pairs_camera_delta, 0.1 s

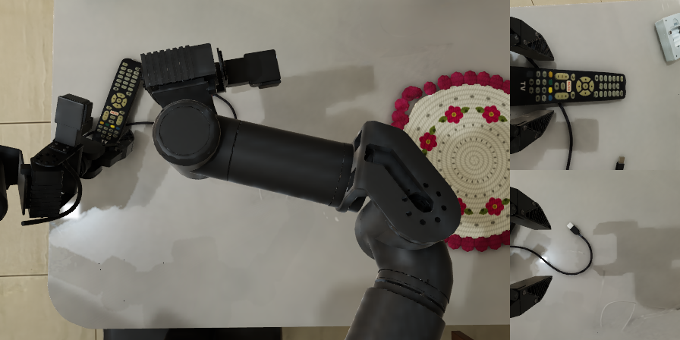R -94 -104 778, -3 4 100, 19 98 -3, 70. L -292 -83 882, 12 -44 89, 95 31 3, 77. Camera 902, 4 -4 -100

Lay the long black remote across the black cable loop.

R: position x=+0 y=+0 z=+0 rotation rx=+0.0 ry=+0.1 rz=-0.1 grip=-1 | L: position x=+0 y=+2 z=+5 rotation rx=-0.3 ry=+0.0 rz=+0.1 grip=-1
